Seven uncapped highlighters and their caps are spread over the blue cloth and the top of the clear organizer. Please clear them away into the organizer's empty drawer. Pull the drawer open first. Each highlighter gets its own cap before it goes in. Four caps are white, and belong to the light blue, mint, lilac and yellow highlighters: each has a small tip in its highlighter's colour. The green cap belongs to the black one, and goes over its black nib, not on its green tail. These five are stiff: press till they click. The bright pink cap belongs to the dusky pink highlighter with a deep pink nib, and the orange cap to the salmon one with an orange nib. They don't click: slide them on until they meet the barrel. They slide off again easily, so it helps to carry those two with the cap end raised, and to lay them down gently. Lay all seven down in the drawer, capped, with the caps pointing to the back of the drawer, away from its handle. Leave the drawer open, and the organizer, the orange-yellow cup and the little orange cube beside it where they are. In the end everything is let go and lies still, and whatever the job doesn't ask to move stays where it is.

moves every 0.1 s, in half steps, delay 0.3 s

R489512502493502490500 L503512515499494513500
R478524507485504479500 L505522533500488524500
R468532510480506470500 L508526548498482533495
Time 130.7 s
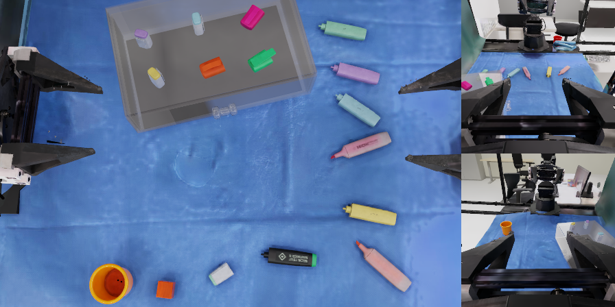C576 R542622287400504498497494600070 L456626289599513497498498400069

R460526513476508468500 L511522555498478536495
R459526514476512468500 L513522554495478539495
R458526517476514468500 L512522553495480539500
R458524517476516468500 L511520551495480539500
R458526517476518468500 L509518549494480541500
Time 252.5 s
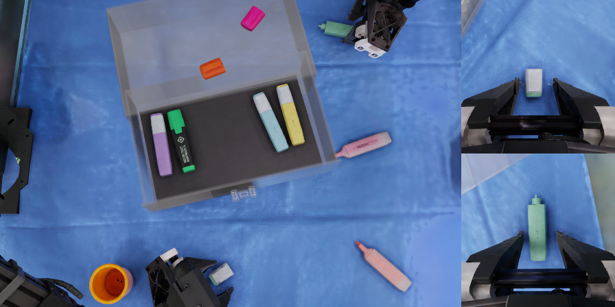C576 R546696355457590510523501597030 L489695245560569540555500417030

R500500500500500500478 L500500500500500500479
R500500500500500500478 L500500500500500500479
R499462506506504505490 L503474498496504501490
R494424509510508510490 L507450495492506503490
R493382507513512515490 L505428507487512509490
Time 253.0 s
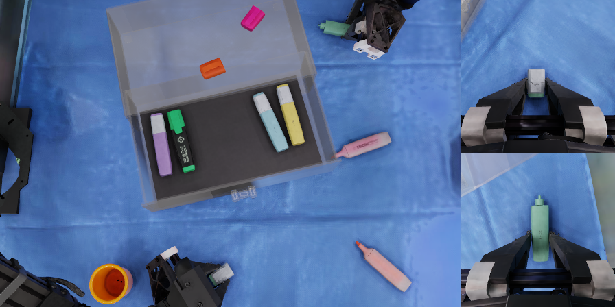C576 R546696355457590510523500597023 L489695245560569540556501417021

R497366499514514517490 L502416518485518513490
R489376476513510515490 L499416530482522512490
R480392453509504513490 L498420533482524510490
R469432434502494506490 L496422529482524505490
R466466426498490501490 L495422528482526502490
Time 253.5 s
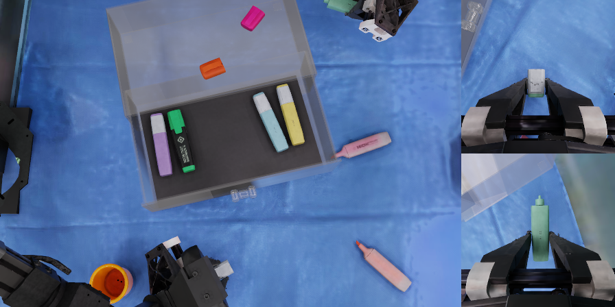C576 R544674356450584521533496594023 L489685248556577530545501411021

R467490423495486496490 L494428531484526499490
R465496424495486496490 L494434538485526496490
R466498426494486495490 L494446545488522493490
R466498426497486495490 L495454549490520492490
R465498427497486495490 L493466551494518492490
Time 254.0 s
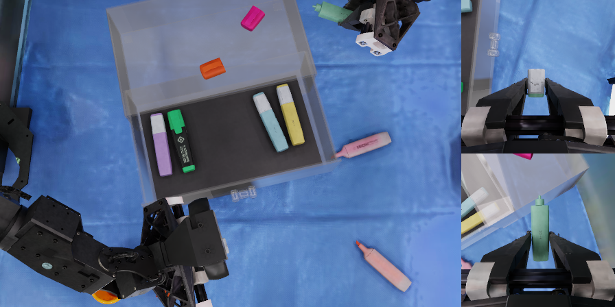C576 R536665341447583517527498596023 L487671256557582511526495404021

R462496427497486495490 L493474551494514492490
R462494429498486497490 L493484551496512491490
R457494430499486496490 L495486549498510489490
R458494432499486496490 L494488552500508490490
R455494431499486496490 L494490552500506490490
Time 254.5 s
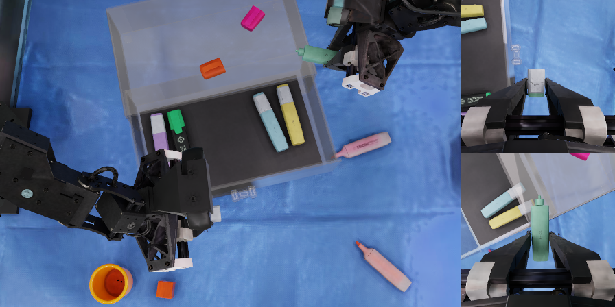C576 R529666322450587507516501599023 L485666270560580500511492401021

R455496431501486497490 L496490554501506487490
R457496430501488497490 L496490554503506486490
R457496430502488496490 L496490554505504487490
R458496432502488496490 L496490551505502487490
R468496457502492499490 L501490533502500489490
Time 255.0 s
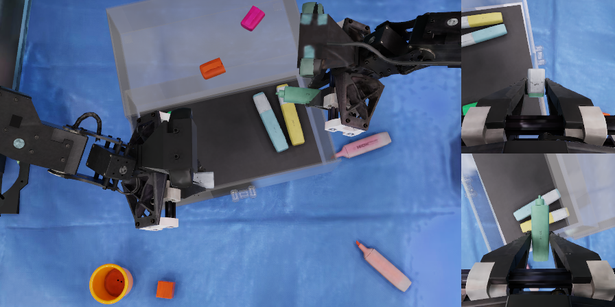C576 R522666308453588502507502600023 L483665281564577499504495400021

R472496463502494499490 L514492520502502489490
R471494469 L523492509503504491490
R471494464503496501490 L524494507502504492490
R476494468 L523496506501502494490
R474494479 L521492503
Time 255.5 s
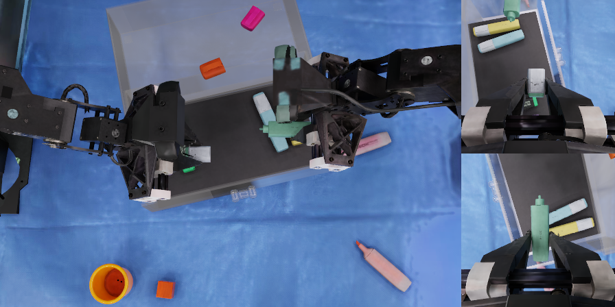C576 R516666297456590500502501600023 L482665289568573500501500400021

R473494489 L519492499
R474492494 L516492499
R476492493 L516490499
R476494493 L516490499
R476494493 L515490497
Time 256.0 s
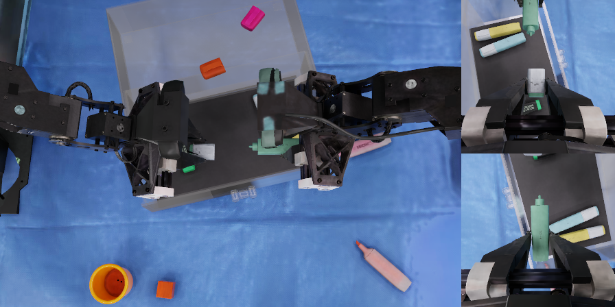C576 R512666292456590500500500600023 L483666289569573500499501400021

R477494494 L511492498
R482492498 L507496500
R487492499 L504498499
R490492500
R491494501
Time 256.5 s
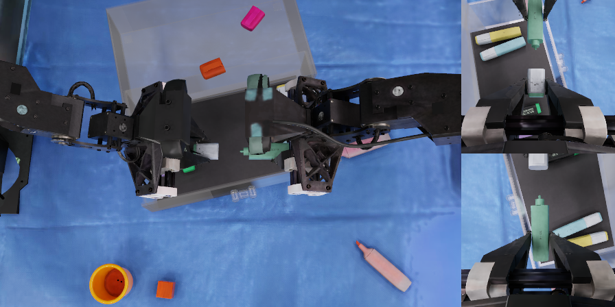C576 R510666290456590500500500600023 L485665289570572500499501400021

R491494501
R491494501
R494494502
R496496501
hold
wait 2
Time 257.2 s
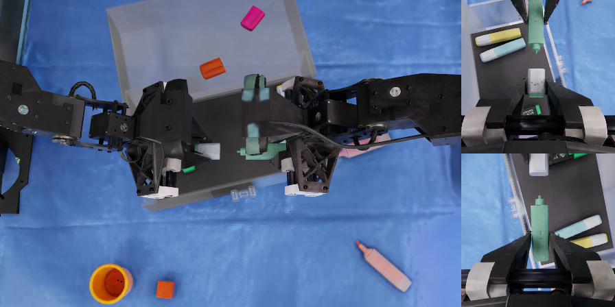C576 R509665290456590500500500600023 L485664289570571500499501400021

hold
R497498499500502500490 L501500502
R497498499501504497490 L501502502500498500490
R499496498
R501498497
R499500498 L503502498
R496500498 L506502498
R494502499 L509502499
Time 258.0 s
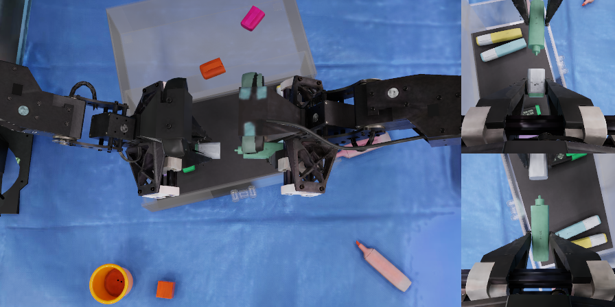C576 R508665290456590501502499600023 L485664290570571501501500400021

R492500498 L509500499
R490500500 L511500498
R487498499 L513498498
R487500499 L516500499
R486500500 L516500499
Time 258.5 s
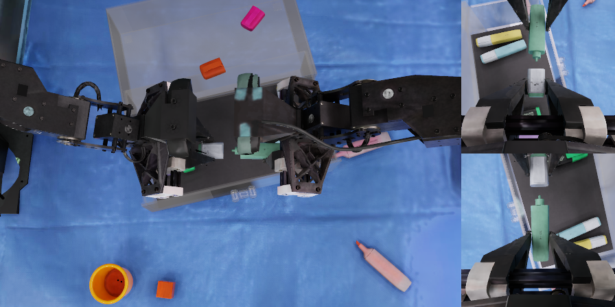C576 R506665290456590501502499600023 L487665290570571501501500400021

R486498500499500503490 L514498500499500498490
R486494500501500504490 L513494498498500497490
R487492502500500507490 L513490498
R482490502501500509490 L517486500499498491490
R478486503501500512490 L522482500499498488490
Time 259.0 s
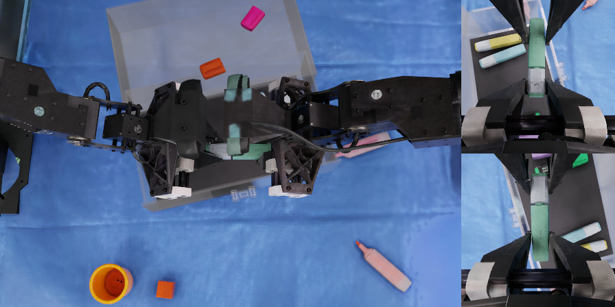C576 R504665290456590501502499600023 L489665289570571500500500400021

R477484501501500512490 L522480500499500488490
R479482502500500510490 L519480499500500490490
R478482500498500511490 L519478499500500490490
R478482500498500511490 L519478499500500490490
R478480500501500512490 L519478499498500489490
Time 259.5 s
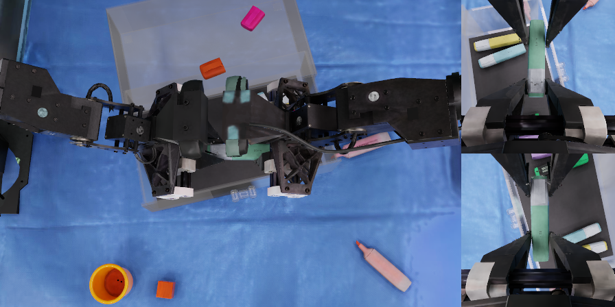C576 R504666290456590502502499600023 L490666289570571501501500400021

R479480502501500512490 L519476499498500489490
R478480500501500512490 L518476498498500489490
R478480500501500512490 L519476499498500489490
R478480500501500512490 L519476499499500488490
R479480502501500512490 L518476502499500488490
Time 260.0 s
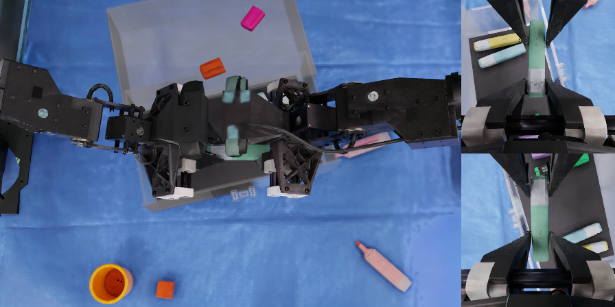C576 R504666290456590502502499600023 L490666289570571501501500400021

R479480502501500512490 L517476500500500490490
R479480502501498512490 L519476499499500488490
R478480500501498512490 L517476500499500488490
R478480500501500512490 L519476499498500489490
R479480502501500512490 L517476500498498489490
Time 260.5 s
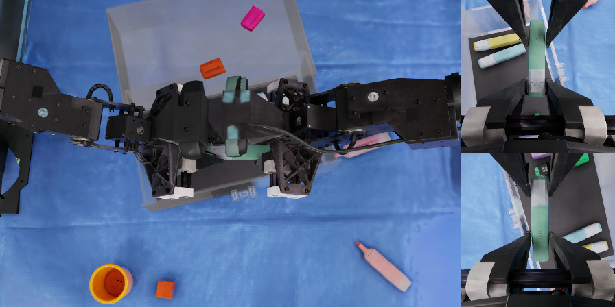C576 R504666290456590502502499600023 L490666289570571501500501400021

R478480500501498512490 L519476499498498489490
R479480502501500512490 L517476500500500490490
R478480500499500513490 L519476499500500490490
R478480500499498513490 L517476500500500490490
R478480500501500512490 L519476499498500489490
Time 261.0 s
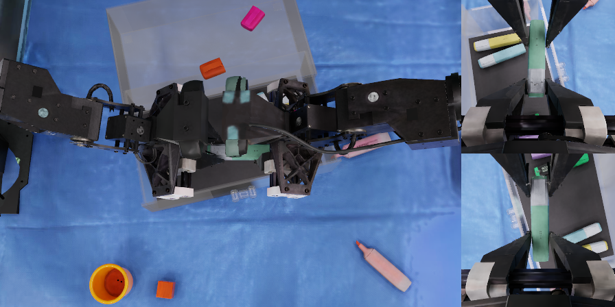C576 R504666290456590502502499600023 L490666289570571501501500400021

R478480500501500512490 L518476498498500489490
R478480500501500512490 L519476499498500489490
R478480500501498512490 L517476500499500488490
R479480502501500512490 L517476500500500490490
R479480502501500512490 L519476499500500490490
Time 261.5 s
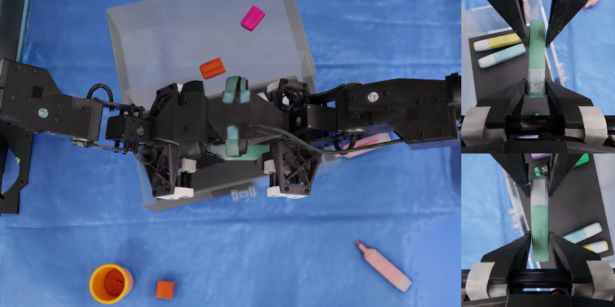C576 R504666290456590502502499600023 L490666289570571500501500400021

R479480502499500513490 L519476499498500489490
R478480500498500511490 L519476499498500489490
R478480500500498510490 L517476500498498489490
R479480502501498512490 L517476500498498489490
R479480502501500512490 L517476500500500490490
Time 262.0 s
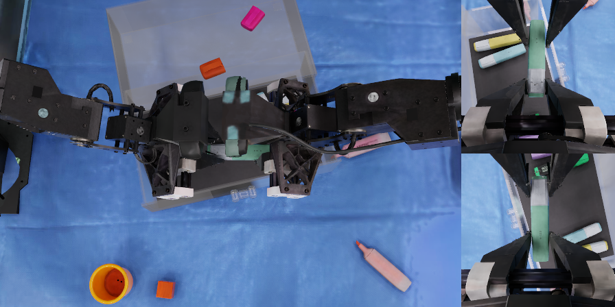C576 R504666290456590501502499600023 L490666289570571500500500400021

R478480503501500512490 L517476500500500490490
R479480502501500512490 L517476500500500490490
R479480502501500512490 L517476500498500489490
R478480500501498512490 L519476499498500489490
R478480500501500512490 L518476498498500489490
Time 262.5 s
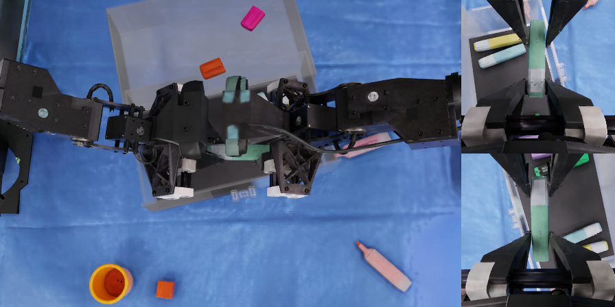C576 R504666290456590502502499600023 L490666289570571501500501400021

R479480502501500512490 L518476498499500488490
R479480502501498512490 L519476499500500490490
R478480500501498512490 L518476498500500490490
R478480500501500512490 L518476498499500488490
R478480500501500512490 L518476498498500489490
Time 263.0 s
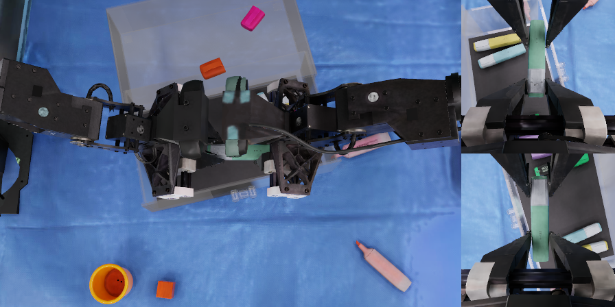C576 R504666290456590502502499600023 L490666289570571501500500400021

R478480500499500513490 L518478498499500491490
R478480500498500511490 L518476498498500489490
R478480500500500510490 L518476498498500489490
R479480502501500512490 L518476498499500488490
R479480502501498512490 L517478500500500490490
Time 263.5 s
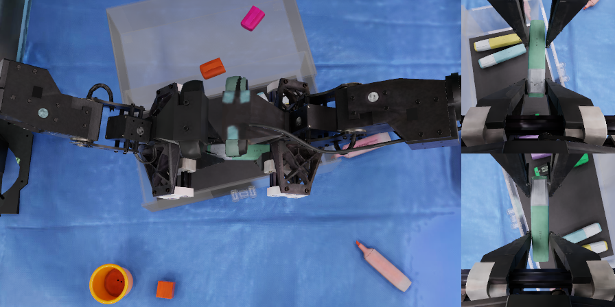C576 R504666290456590502502499600023 L490666289570571501501500400021

R479480502501498512490 L517478500500500490490
R479480502501500512490 L518478498499500491490
R478480500501500512490 L518478498499500491490
R478480500501500512490 L518476498498500489490
R489490498499500506490 L511488498499500496490
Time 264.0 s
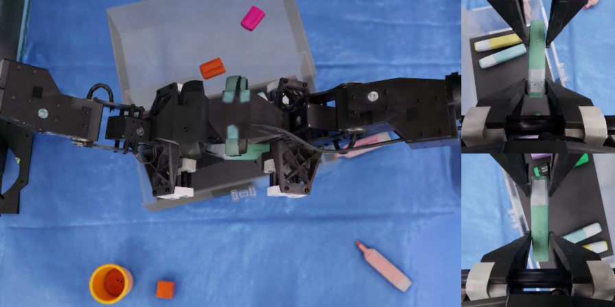C576 R504666290456590502502499600023 L490666290570571501501501400021

R497500499499502498490 L501500497500500500490
L502498499500502500524
R497498499 L502496499499500498524
L503496498499500498519
hold
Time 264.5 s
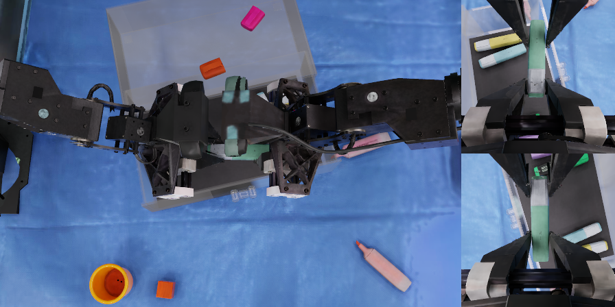C576 R503666290457590502502499600023 L490666289570571501500501400024

hold
hold
hold
L478490500499500498500
L455480502499500496500
R512500499499504498490 L443478522499494496500
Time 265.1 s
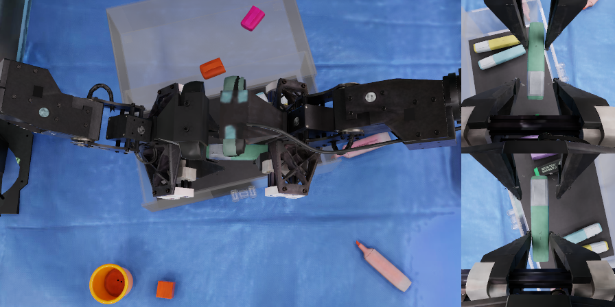C576 R503666290457590502503499600023 L490666289570571500500501400043

R522500500498510497490 L442488542501488497500
R512502504497524492490 L452500564500482500500
R501504504496534491490 L461506575499480503500
R486504505498538489490 L466508579499478503500
R479506505499540491490 L466510579499474503500
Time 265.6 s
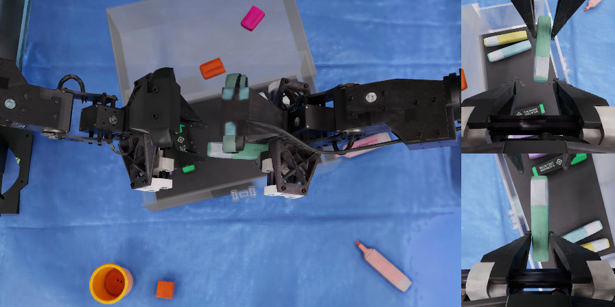C576 R504667290459591504511501599023 L482662295573568504505500400043

R478506507500540493490 L467512576498474504500
R478506507503540493490 L467512576501476504500
R477504509504542495490 L465512577501476504500
R478506507505542497490 L465512577501476504500
R480504509507540500490 L468512573498478504500
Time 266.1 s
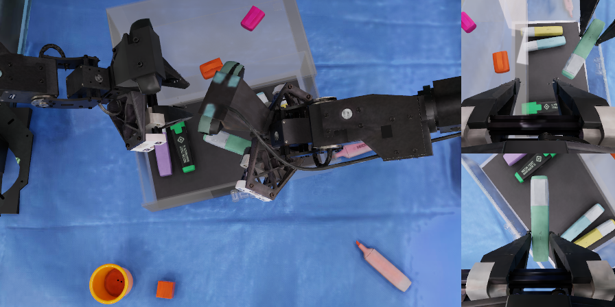C576 R500668291466593514543502590023 L477662312571569517523500403043

R478504507507540503490 L469514567498478504500
R481508508506542501490 L476514543496484505500
R486514507504542499490 L485514517498492504500
R490524507501540497490 L491512501
R495534506497540495490 L493510497
